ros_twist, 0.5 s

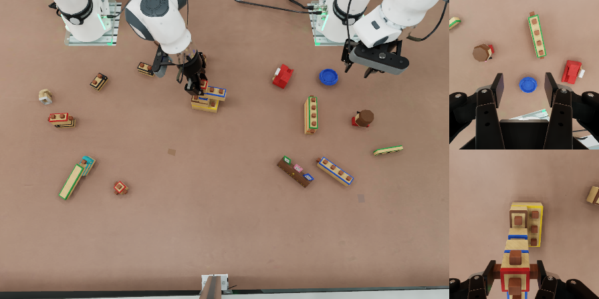R 359 -38 157, 5 25 -97, -98 21 0, 54. L 414 406 332, 0 0 -100, -35 -94 -1, 52. Camera 885 16 1050, -32 2 -95, 1 100 2

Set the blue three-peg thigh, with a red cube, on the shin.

right_twist: {linear: {x: 0.001, y: 0.001, z: 0.002}, angular: {x: 0.00, y: 0.00, z: 0.00}}
right_gripper: {position: 0.013}
left_twist: {linear: {x: 0.000, y: 0.000, z: 0.000}, angular: {x: 0.00, y: 0.00, z: 0.00}}
left_gripper: {position: 0.052}
